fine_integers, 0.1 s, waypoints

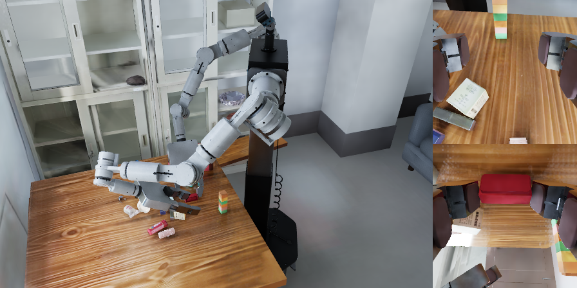R 331 254 24, -26 60 -76, -92 -39 0, 67. L 293 406 124, -68 -46 -57, -54 84 -3, 102. Base. Camera 12 1723 1367, 11 -82 -56, -99 -13 0
33057,25359,2390,-21950,14449,8164,6708,29274,40614,12425,6070,-21163,3527,10169,0,0,0

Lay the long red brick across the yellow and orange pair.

32884,25135,2790,-21862,14589,8127,6521,29179,40558,12498,6089,-21143,3507,10122,-1,0,1
